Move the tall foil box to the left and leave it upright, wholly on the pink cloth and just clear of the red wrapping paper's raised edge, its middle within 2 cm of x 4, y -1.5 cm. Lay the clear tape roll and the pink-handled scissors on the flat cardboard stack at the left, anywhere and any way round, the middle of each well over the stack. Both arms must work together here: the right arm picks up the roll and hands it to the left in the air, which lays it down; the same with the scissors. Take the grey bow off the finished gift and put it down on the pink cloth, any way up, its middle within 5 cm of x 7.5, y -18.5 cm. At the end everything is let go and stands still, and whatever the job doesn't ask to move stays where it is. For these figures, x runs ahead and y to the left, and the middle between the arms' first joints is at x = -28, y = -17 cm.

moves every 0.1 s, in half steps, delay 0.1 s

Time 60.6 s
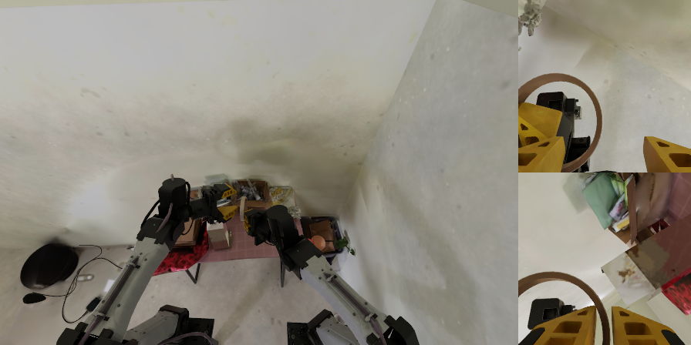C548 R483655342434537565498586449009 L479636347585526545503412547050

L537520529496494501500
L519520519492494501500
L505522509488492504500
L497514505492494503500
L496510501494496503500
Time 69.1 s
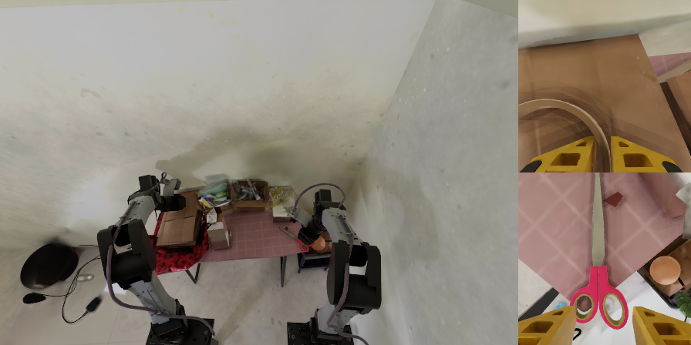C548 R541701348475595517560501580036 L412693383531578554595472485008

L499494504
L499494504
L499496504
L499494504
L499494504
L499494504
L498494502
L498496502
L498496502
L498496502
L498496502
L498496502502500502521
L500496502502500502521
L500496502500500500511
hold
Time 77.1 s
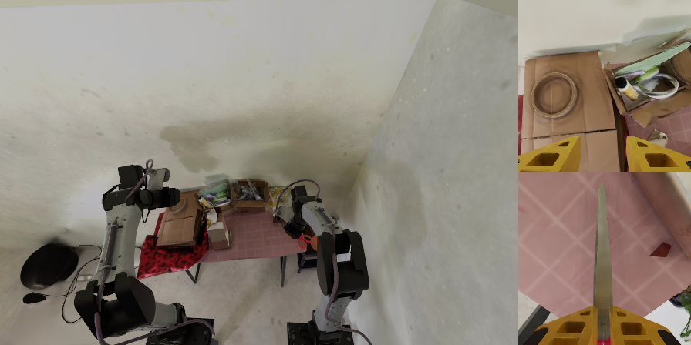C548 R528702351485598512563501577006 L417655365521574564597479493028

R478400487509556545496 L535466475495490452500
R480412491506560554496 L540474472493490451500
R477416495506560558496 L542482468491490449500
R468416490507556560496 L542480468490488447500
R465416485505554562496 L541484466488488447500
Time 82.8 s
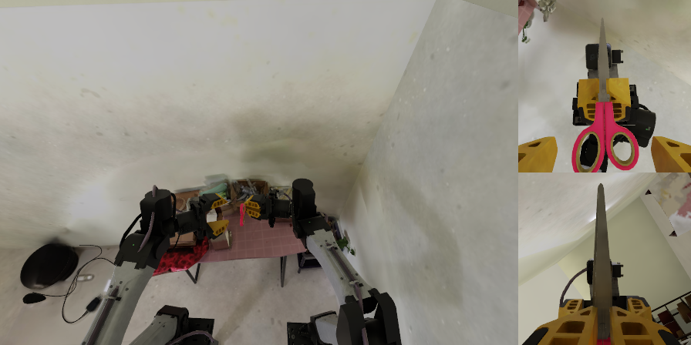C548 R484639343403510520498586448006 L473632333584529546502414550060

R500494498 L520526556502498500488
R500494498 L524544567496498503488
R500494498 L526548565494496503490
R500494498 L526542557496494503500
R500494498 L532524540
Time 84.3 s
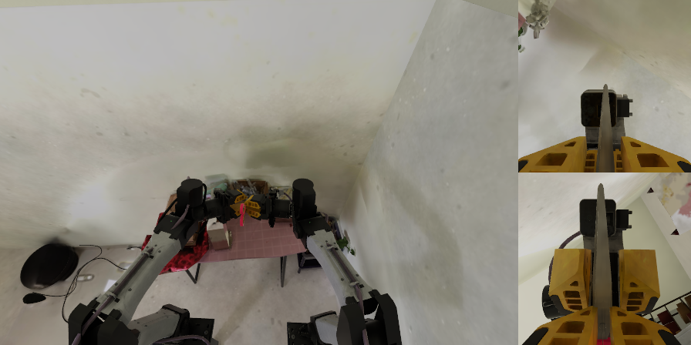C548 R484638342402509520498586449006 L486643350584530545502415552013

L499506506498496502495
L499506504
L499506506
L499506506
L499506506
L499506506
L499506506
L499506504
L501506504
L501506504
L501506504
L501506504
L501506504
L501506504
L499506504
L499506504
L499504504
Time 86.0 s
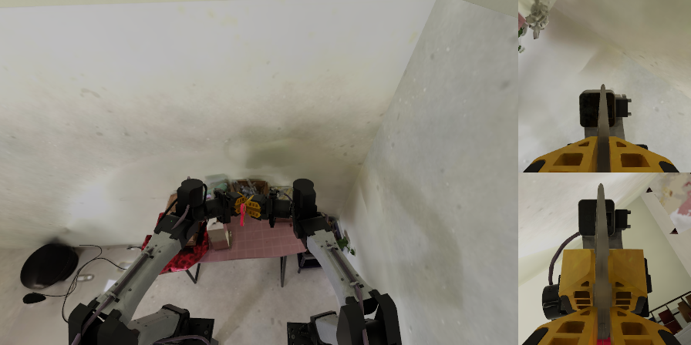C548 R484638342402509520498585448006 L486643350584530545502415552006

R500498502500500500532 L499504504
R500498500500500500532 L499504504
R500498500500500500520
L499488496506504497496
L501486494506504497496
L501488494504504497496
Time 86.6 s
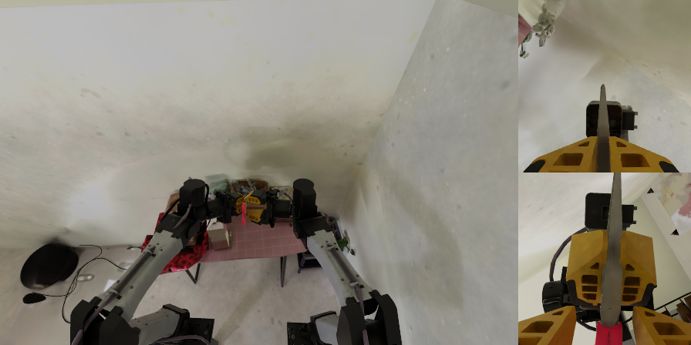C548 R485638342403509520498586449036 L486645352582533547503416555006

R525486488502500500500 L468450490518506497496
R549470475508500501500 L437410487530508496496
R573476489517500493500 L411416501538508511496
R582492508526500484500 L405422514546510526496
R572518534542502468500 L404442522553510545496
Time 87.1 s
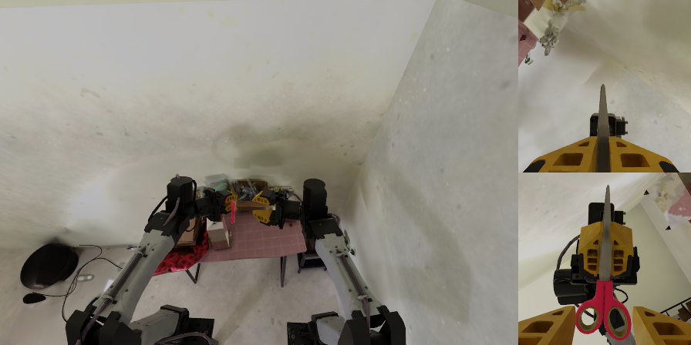C548 R493636341404513524498586448036 L475643353579536549505416554006

R560534548560504457500 L402456533559508556496
R550542553569502449500 L402458534564508563496
R552548555569504446500 L402458533566508567496
R552560555567506446500 L399466531563510570496
R554574553561506445500 L399476531559512570496
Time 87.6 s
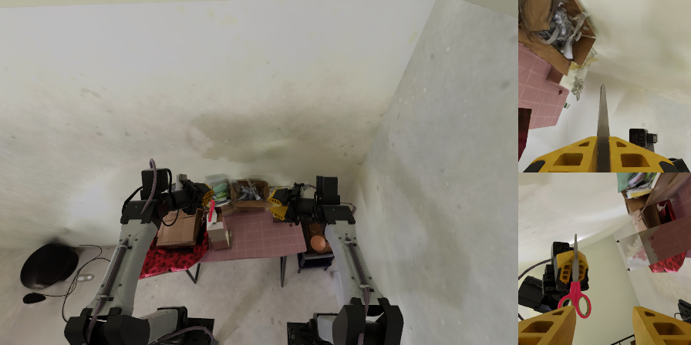C548 R505643347411530535521594474036 L455640358564549559535413533006

R555572547555508446500 L399512529547516572496
R556574540549510446500 L401542525539520573496
R559576542542506443500 L403560526533524576496
R556582540536502442500 L403574526532526578496
R554570541531494437509 L404590524524528579496
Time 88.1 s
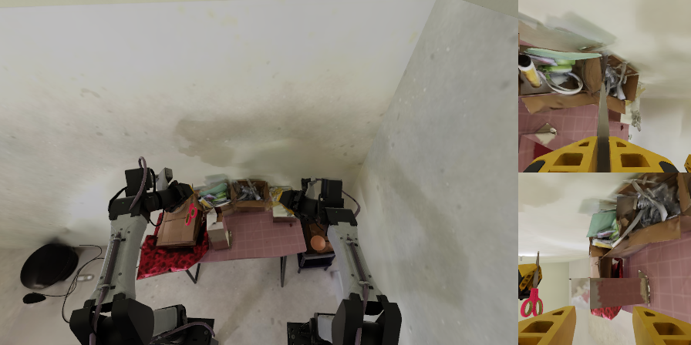C548 R516652356425541552552585508036 L436648363546559566572431512006

R554566541525488436509 L404596520519528578496
R555562543522484432510 L408600519517528576496
R553546547528480431507 L410602519517526572496
R545548542528476429510 L441606527512524557496
R538554539524474430507 L468606531508522543496
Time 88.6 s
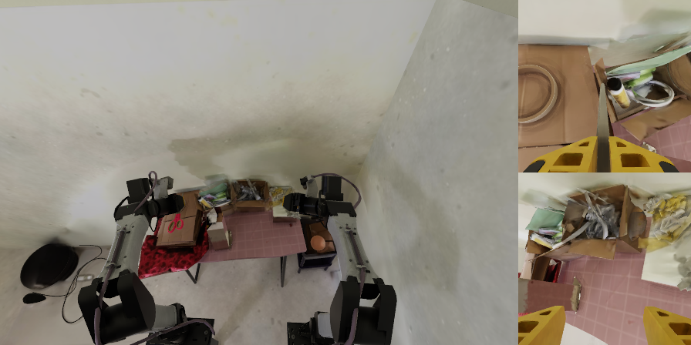C548 R525663362441559555580555526053 L419669368526569568595470495006

R547560546522474430508 L490594530506518525496
R554564553520474430505 L500580524504512516496
R560574554515474433500 L507556517503510508496
R568578553509474436500 L508542513503506504496
R557568542505478449500 L505526503498502498496
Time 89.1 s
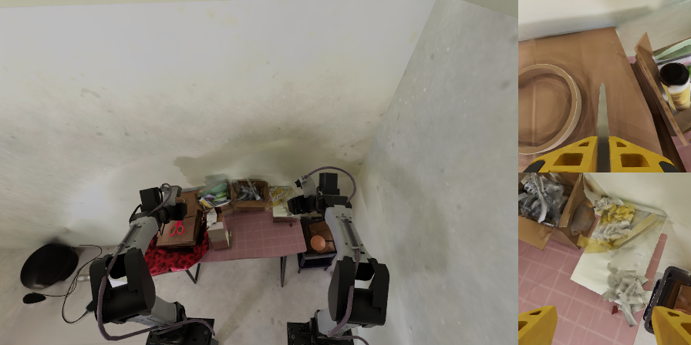C548 R534675370461573556589513545062 L416687374520571568598484488006

R548554536502482461500 L507516495495500495496
R521548507495486480500 L505506493497500494496
R502550486487488496500 L505502495
R495540482486494504500 L506500497
R495540482485498506500 L504500497
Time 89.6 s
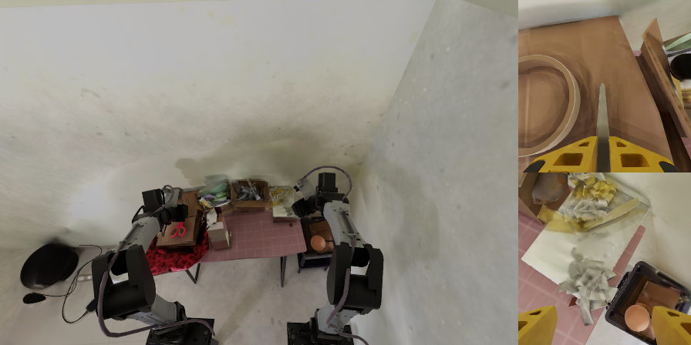C548 R539682373470579554584495555062 L416690373520572567598483489006

R496538484485498506500 L504500497
R496538486485500506500 L504500499
R496536488487500508500 L504500499
R496536488487500508500 L504500499
R496536488487500508500 L504500499
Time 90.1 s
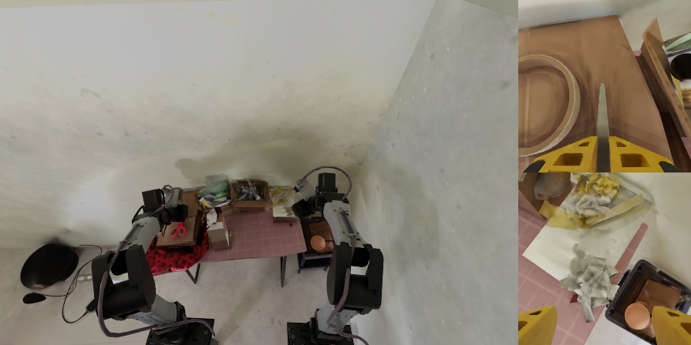C548 R539683373470579553583495555062 L416690373520572566598483489006

R494536489487500508500 L506500497
R494536489487500508500 L504500497
R494536489487500508500 L504500499
R494536489487500508500 L504498499
R494536489487500508500 L504498499
R497530490489500508500 L504498499
R497518492493502505500 L504498499
R497506496 L504498499
L504498499
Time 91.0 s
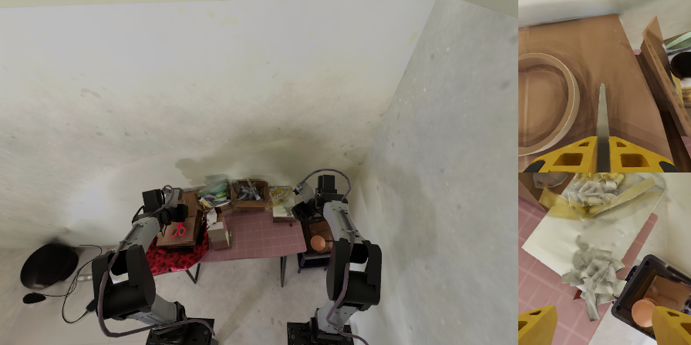C548 R539687372468581549583499556062 L416691373520572566598483489006

hold
hold
hold
hold
hold
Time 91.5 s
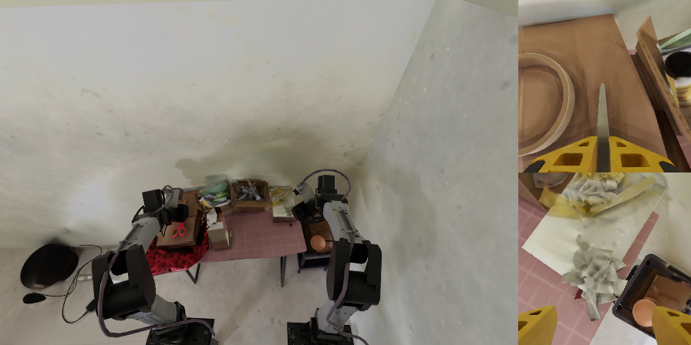C548 R539687371468581548583500556062 L417690373522572566598482488006

hold
L498498500500500500523
L500498500500500500523
L500498500500500502516
hold
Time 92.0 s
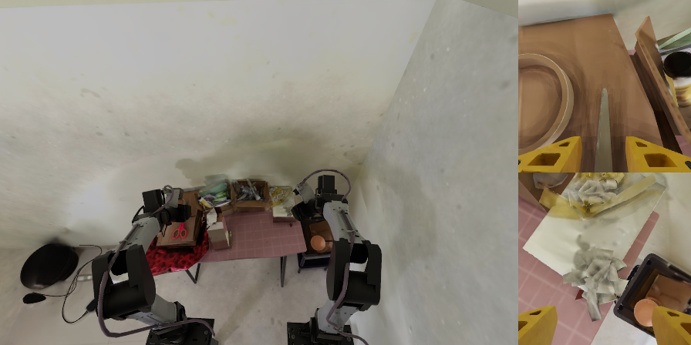C548 R539687371467581548584501555062 L417690373522572566598481488028

hold
hold
R482500527504500497500 L484442500509498505500
R466500556508502497500 L470384500520498509500
R461520564506502497500 L467342495522498515500
R465528564502504498500 L464316491527498520500
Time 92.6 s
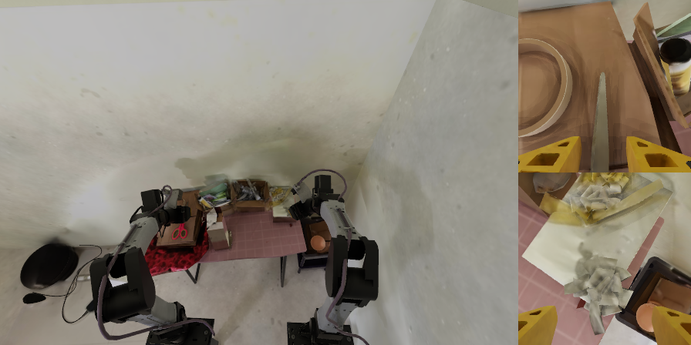C548 R536690374467581548583501556062 L416687370522574564598481489028

R483542537497506496500 L484328472520498523500
R492550517495506495500 L496344460512498527500
R499542508499504494500 L499370468510498527500
R500546502 L497390480512500525500
R501546492491502495500 L499428492511500519500
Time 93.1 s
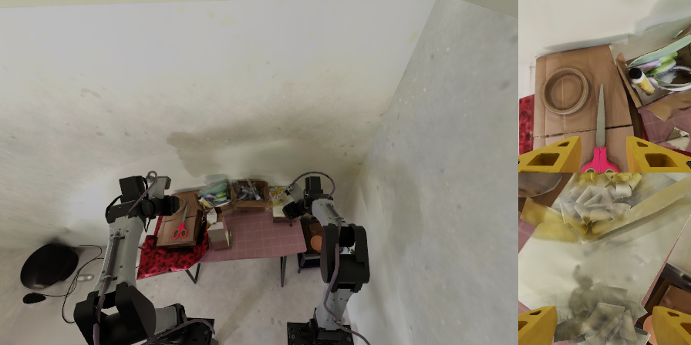C548 R532699379467582547584503555062 L415660363514573567599490490028

R501544480485502496500 L496454501508500515500
R500532484489502496500 L496498503499498506500
R500530486489500496500 L497530505490496497500
R509520491493498497500 L497528505490496497500
R518508497500496498500 L499524504492496499500
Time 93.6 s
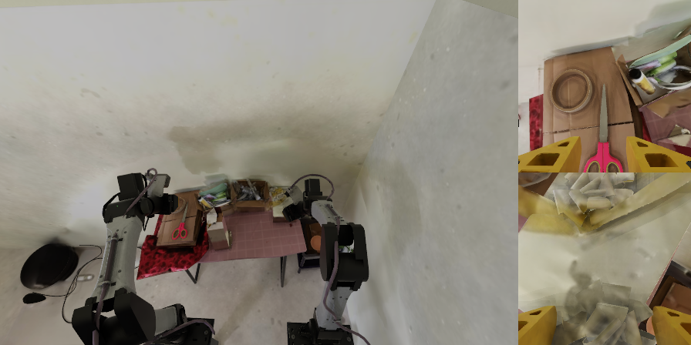C548 R532701378467583546584504554062 L415658362511574567599493491028

R516508498 L500512500494498501500
R512508498 L500506500
R508508499 L500506500
R506508499 L500504502
R506508499 L500504502
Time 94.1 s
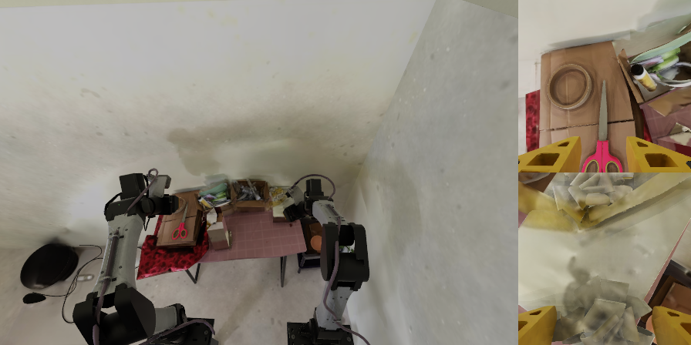C548 R532701378466582545583505555062 L414660362512575565599492492028

R506508499 L498504502
R506508499 L498504502
R506508499 L500504502
R506508499
R506508499
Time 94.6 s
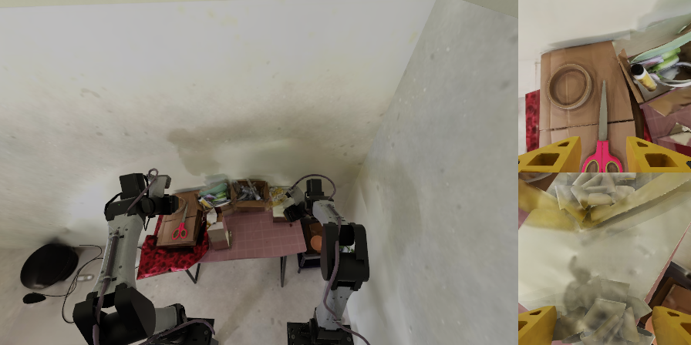C548 R532701378465582545583505556062 L414660362511575565599492492028

R506508499
R504508499
R504506499
R504506499
R504508499
R504506499
R504508499 L500496502
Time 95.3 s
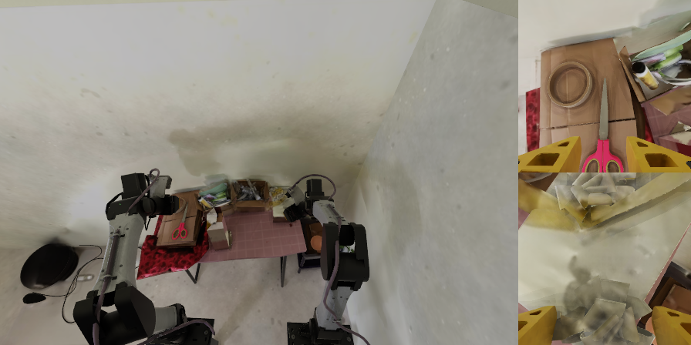C548 R532702378465582545583505556062 L414661362511576564599493492028

R504508499 L500496502
R508470511506502497500 L500496502
R509430521516502498500 L498496500
R511460517512502496500 L498494500
R506488513512500498500 L500494500
R502508502502500500500 L498494502
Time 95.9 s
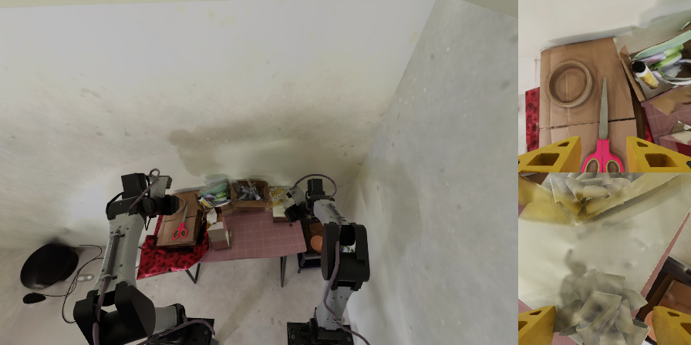C548 R534701378466583544583504556062 L414661362511576564599493492028

R500528484490500501500 L498494502
R497528482490500501500 L498494502
R498524484490500501500 L498494502
R496516488494500499500 L498494502
R497506494498500500500 L498494502
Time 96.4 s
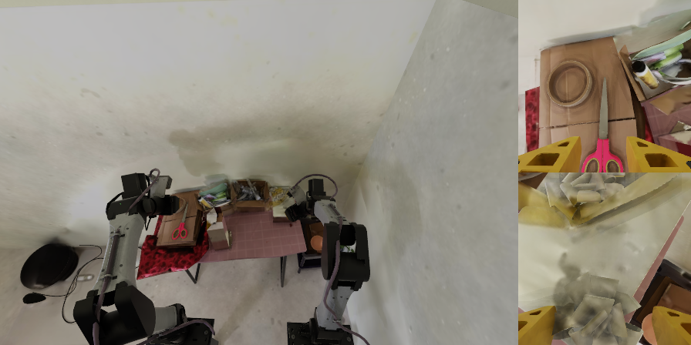C548 R534701378466582546583504556062 L414661362511576564599493492028

R497506494 L498494502
R497508492 L498494502
R497508492 L498494502
R497508492 L498494502
R497508492 L498494502
R495508493 L500496500
R497508492
R497508492
R497508492
R497508492
R497508492
R497508492
R497508492
R499514492494500499495
R501520490490502499495
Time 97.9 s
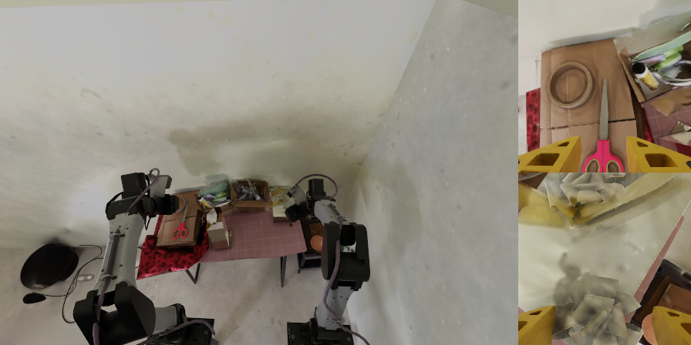C548 R534701378465582545583504556061 L414660362511576564599493492028

R503518493492502499494
R503518495492502497494
R504516497493502497494
R508516497493504495494
R510516499493504493494
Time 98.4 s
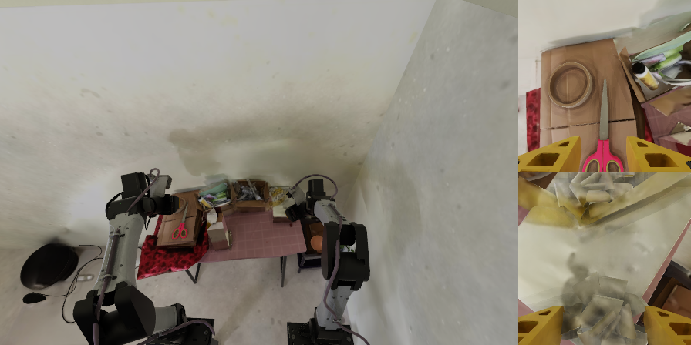C548 R533702377463582544582507557051 L414660362511576564599493492028

R510516501495504493494
R512516500495504493494
R512516502495504491494
R512516502495504491495
R514516502495504491495
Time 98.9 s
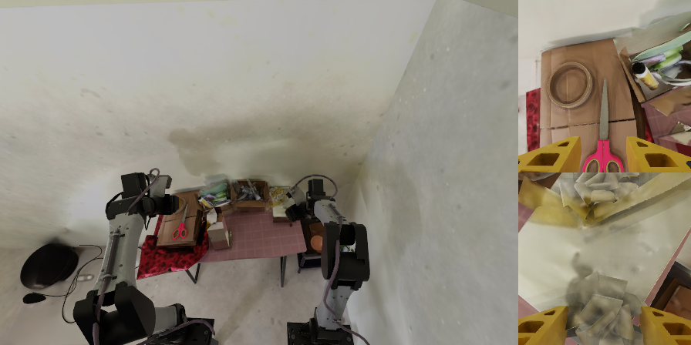C548 R532702377462582543582508557046 L414660362511576564599493492028

R513506506499504492507
R512496512503504492500
R512496512503504492500
R514498512503504492500
R514498510501504492500
R511498508501504492500
R512498510501504492500
R514498512503504492500
R514498512503504492500
R512498510501504492500
R512498510501504492500
R514498510501504492500
R514498510503504492500
R512498512503504492500
R514498510501504492500
R507454517509502495500
R502408526520500499500
R484400527520500499500
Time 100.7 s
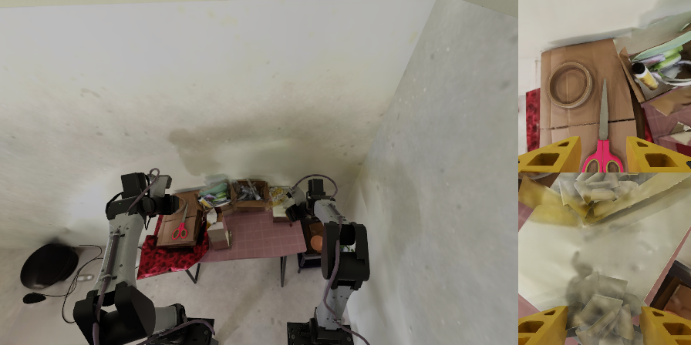C548 R533702377462583542582508557046 L414660362511576564599493492028

R463392526520502501500
R460388530522502501500
R456386533526502500500
R469390535529504504500
R481396535529504504500
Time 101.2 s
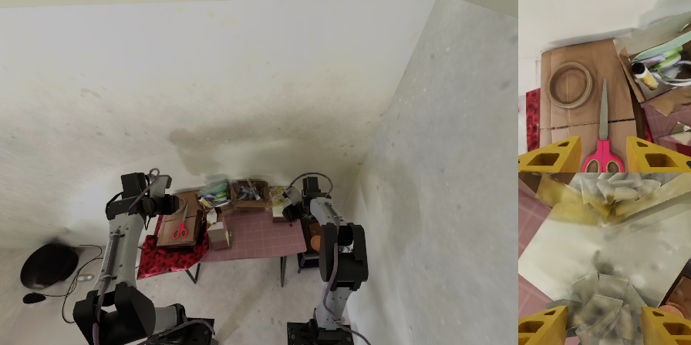C548 R529700375466586539582507557046 L414660362511576564599493492028

R496432525519502507500
R504466516510500511500
R502466516510500511500
R496464515512498510500
R490462516512498510500
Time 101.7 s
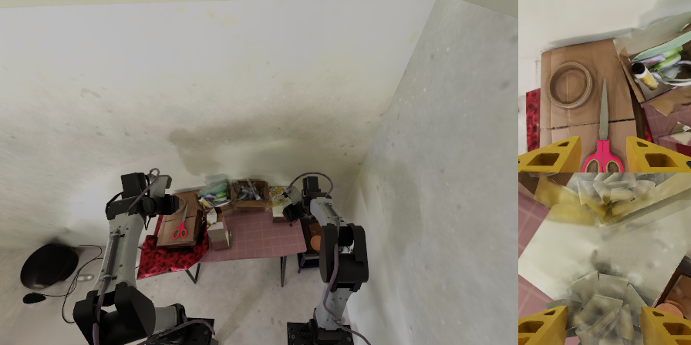C548 R530700375467586539583507556046 L414660362511576564599493492028

R488460516514496510500
R488458518514496510500
R489456520513496508500
R489456520513498508500
R489456522513498508500
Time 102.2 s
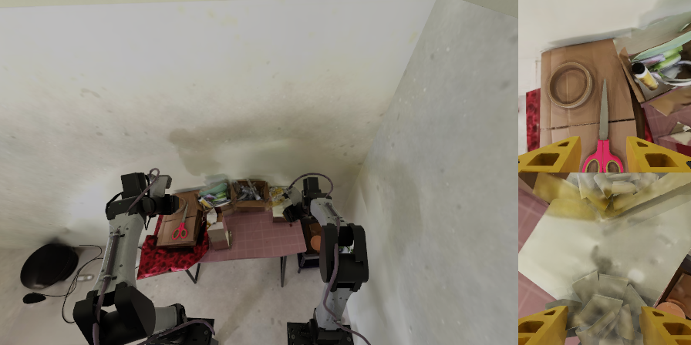C548 R530700374466586538583508556046 L414660362511576564599493492028

R489456522514498510500
R489456522514498510500
R489454522513498508500
R489454522513498508500
R489454522515498508500
R500500500500500500500
hold
R499496504
R499494504
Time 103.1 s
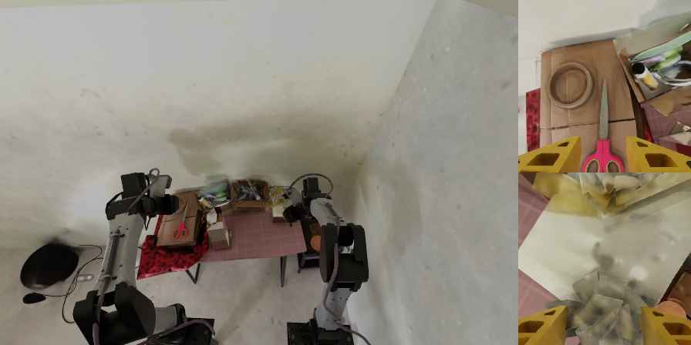C548 R530701373466586537582508556046 L414660362511576564599493492028

R498440512510500503500
R499386522520502501500
R482364517522502501500
R466346519529504502500
R441362498537506503500
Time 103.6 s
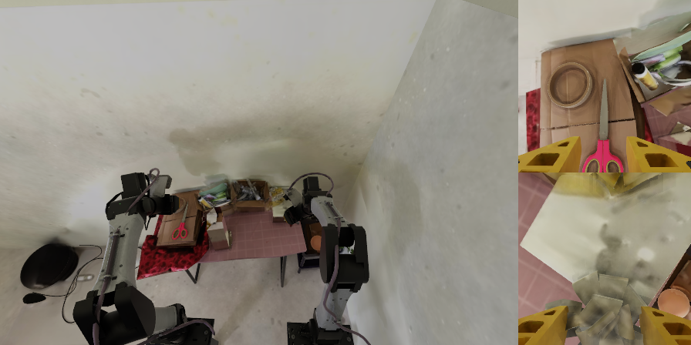C548 R531698370468589532583509556046 L414660362511576564599493492028

R417394472539506504500
R401440458531508508500
R399472458522510509500
R400510476514510510500
R399532486507512509500
